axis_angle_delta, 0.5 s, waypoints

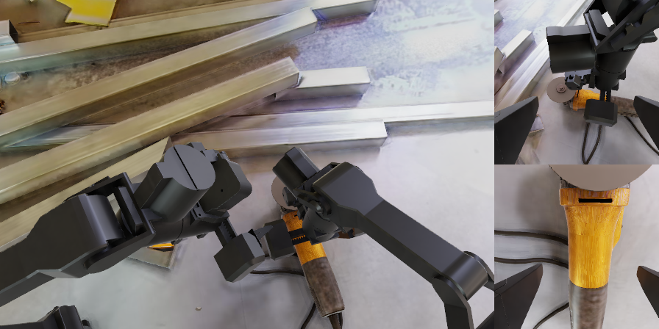R 219 -105 86, -1 0 -100, 38 -93 0, 86. L 203 16 292, 43 -65 -63, -83 -56 1, 86. Camera -12 10 865, 43 2 -90, 10 -99 2

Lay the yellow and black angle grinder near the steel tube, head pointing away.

right position: -0.5 -1.3 5.8; rotation: -0.68 0.73 -0.07 0.3; gripper: 8.6
